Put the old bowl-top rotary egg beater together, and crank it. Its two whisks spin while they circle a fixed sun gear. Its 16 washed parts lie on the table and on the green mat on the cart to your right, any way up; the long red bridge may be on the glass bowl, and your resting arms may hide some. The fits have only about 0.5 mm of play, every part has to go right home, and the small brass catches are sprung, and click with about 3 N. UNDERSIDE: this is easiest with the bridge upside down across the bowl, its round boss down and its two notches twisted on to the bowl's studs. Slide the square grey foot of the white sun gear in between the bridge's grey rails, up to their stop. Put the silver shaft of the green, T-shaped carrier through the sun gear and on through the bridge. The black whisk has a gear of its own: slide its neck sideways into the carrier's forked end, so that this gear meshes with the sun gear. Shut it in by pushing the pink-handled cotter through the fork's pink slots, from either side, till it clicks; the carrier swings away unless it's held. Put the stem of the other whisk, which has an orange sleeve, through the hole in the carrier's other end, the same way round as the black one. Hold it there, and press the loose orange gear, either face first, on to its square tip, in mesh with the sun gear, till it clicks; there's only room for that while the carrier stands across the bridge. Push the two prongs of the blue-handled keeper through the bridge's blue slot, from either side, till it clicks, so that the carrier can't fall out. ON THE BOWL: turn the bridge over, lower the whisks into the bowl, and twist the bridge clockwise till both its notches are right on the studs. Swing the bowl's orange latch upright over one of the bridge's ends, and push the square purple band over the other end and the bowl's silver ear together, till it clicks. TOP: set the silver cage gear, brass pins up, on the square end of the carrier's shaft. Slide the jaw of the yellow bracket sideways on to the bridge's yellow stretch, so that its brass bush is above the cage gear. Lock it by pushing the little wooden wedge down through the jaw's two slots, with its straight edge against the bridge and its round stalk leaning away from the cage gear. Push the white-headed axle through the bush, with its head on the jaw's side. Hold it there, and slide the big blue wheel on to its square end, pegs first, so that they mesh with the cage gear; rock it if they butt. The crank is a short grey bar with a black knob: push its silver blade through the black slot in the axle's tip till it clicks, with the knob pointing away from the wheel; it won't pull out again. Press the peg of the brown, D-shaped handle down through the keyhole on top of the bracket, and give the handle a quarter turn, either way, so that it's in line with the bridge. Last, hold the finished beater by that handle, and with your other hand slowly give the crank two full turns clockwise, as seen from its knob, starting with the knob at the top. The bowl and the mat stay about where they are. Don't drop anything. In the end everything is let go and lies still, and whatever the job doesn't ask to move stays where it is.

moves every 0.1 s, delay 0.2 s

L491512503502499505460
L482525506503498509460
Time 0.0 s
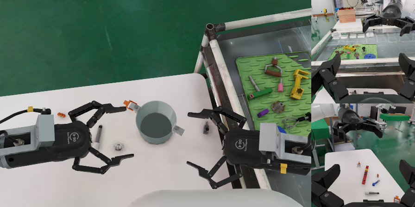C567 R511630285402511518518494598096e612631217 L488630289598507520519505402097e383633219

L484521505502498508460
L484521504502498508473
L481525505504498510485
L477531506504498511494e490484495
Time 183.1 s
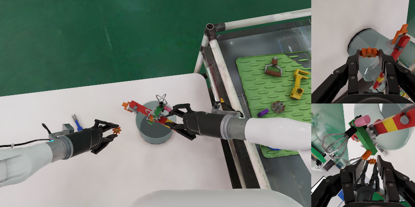C567 R507709323432565533518559422025e598626242 L463728319548575545513443581033e393605247

R494501497488510511500 L528492496489490489490
R494502497487510510500 L526494497489489490490
R495502498487510510500 L525494499489489490490
R494501498487510511500 L523495499489488490490
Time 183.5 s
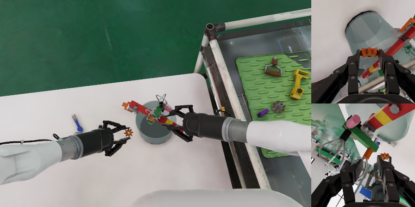C567 R506710322428560533495543410025e597629241 L475726316554574540488460591033e398603252

R495501498487510511500 L520496500490488491490
R494501498487509510500 L518498501489487492490e512500508
R494501499487509510500 L517501499488487492490e514501509
R494501499487509511500 L514502502488489491490
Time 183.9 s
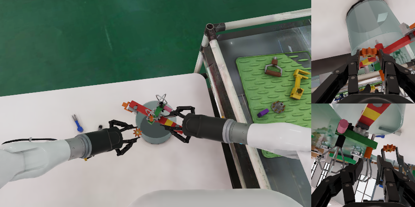C567 R505711322424557533479527406025e595632241 L482725315557573538470475592033e402602255

R495501499486509511500 L511501506489490490490
R494502500490505507500 L508502507494495494490
R493501501496502504500 L508502506498499498490
R492500502498501503500e491507502 L506505503498500499490
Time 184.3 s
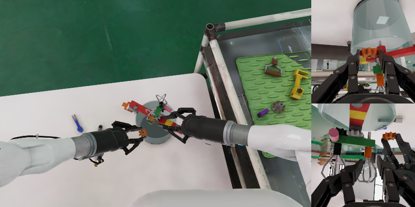C567 R504712322421553533465505407025e592634242 L487726316560571536453496588033e409603259

R493501502498501502500 L506505504
R493504500498501502500 L505505504499500499490
R493502500498501502500 L504505503498499499490
R496501500 L503502502
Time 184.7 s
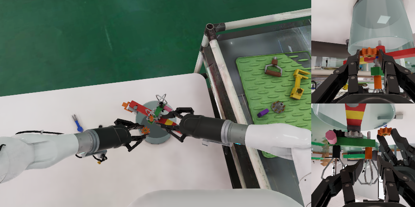C567 R501712323420551533462500407025e588636243 L489728318561571535451499587033e413605260

R498500500 L502501501e497503498
L502500500e496503498
hold
R498498500
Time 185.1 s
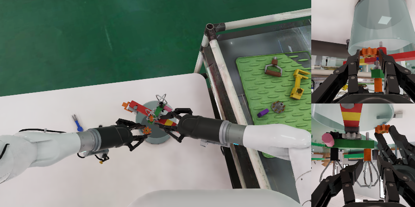C567 R501713323420551532462499408025e587637243 L490729318562571534451501587033e414606261

R498498500
hold
hold
hold
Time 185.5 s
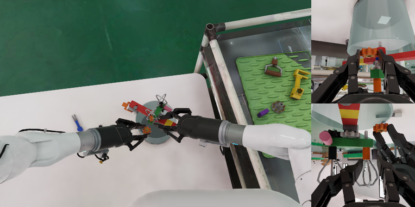C567 R500712323420550532462498407025e587637244 L490729319561571534451501587033e414606261

hold
R498503502
R495505505
R491504505
R489501503
R491500502
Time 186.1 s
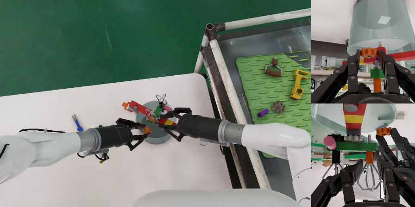C567 R500714324420551533461499408025e585637245 L490729319561571534451500587033e414606261

R493501503
R492501504
R491501503
R493499501e497501501
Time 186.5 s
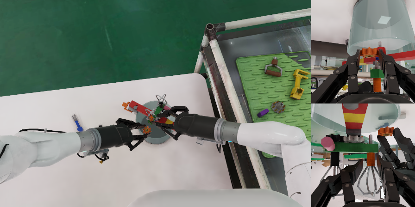C567 R498715326420551533461499408025e581637247 L490729319561571534451500587033e414606261

R496499500
R498499500501500500474e503501497
R498498499501500500474e504501497
R500501498500500500484
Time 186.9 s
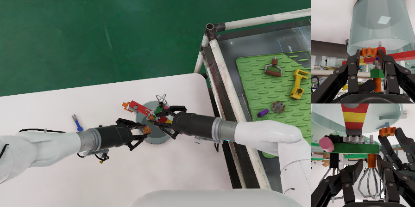C567 R496715327420550533462499408021e578637248 L490729319561571534451500587033e414606261

R502503498499500500487
R499501499500500500487
R499500500500500500487
hold
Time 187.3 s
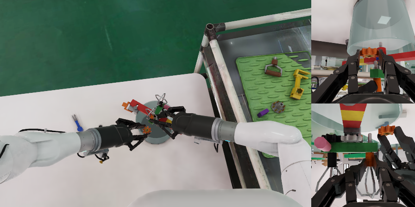C567 R495715326420550533462499408014e579638248 L490729319561571534451500587033e414606261

hold
hold
hold
L502501502500498500490
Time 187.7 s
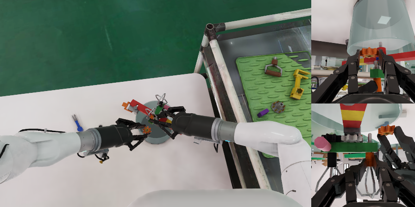C567 R496715326420550533461499408014e579638247 L490729319561571534451500587033e413606260

L504502505500495500490
L505502505500493500490
L504503504500493500490
L503503505499496499490
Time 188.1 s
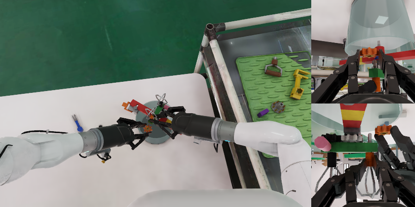C567 R495715326420550533462499408014e579638247 L491729320560571537448499585033e413607260

L503503506
L505501507
L507499506
L504499505
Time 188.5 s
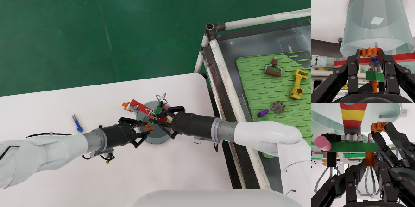C567 R495715326420550533461499408014e579638248 L492730322558571539444501583033e412609260

L503498505
L503497505
L504496506
L504496506
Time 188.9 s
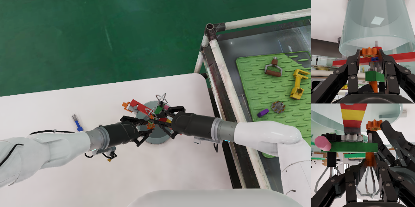C567 R495715326420550533461499408014e579638248 L494730324559571539444501583033e415609261

L503497504
L501497503
L500498502
L501498502e496500499
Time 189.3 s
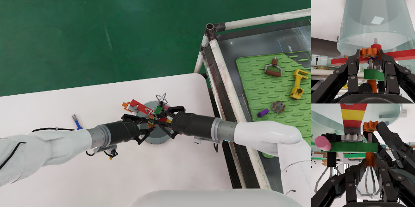C567 R495715326420550533461499408014e579638248 L494730325559571539444501583033e417609261

L501498502
hold
L498502500
hold
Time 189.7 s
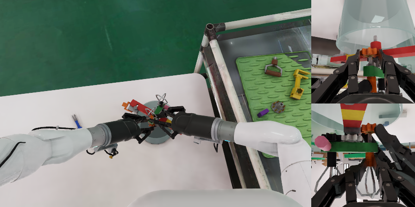C567 R495715326420550533461499408014e579638248 L495729326559571539444500583033e416608261

hold
hold
hold
hold
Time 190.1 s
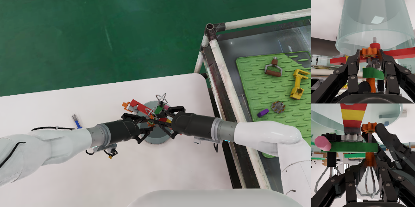C567 R495715326420550533461499408014e579638248 L495729326559571539444500583033e416609261

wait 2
L500500501500499501490
L500501501
L502499500
L501498501
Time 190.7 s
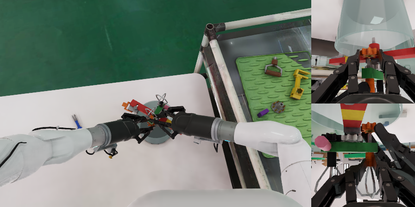C567 R495715326420550533461499408014e579638248 L494729326558571540444500583033e416609261

L501498501
L501497501
L501496501
L500496501
L499496502
L499496502
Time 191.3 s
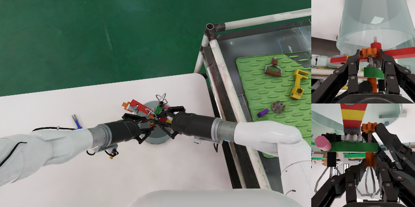C567 R495715326420550533461499408014e579638248 L495729326558571539444501583033e416608261

L499494502
L499492502
L500490503
L501488503
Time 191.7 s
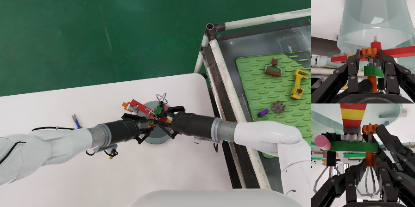C567 R495715326420550533462499408014e579638248 L495728325558572539443501582033e415607261

R502502500 L502487503
R503504500 L500500500500500500490
R504505500 L500500500
R504506500
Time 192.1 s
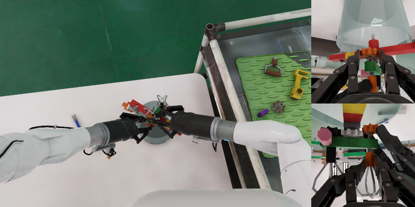C567 R494714326419549532462498407014e579637248 L493727325557572539443500582033e415605261

R503504499 L501498500
R503503499 L502497501
R502503499 L502497501
R502503500 L502497502
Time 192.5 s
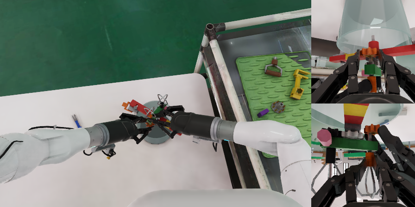C567 R494714326419549533462499408014e579638248 L493727325557572539443500582033e415605261

R502503500 L502497502
R502502500 L502497502
R502502500 L502496502
R502502500 L502497502
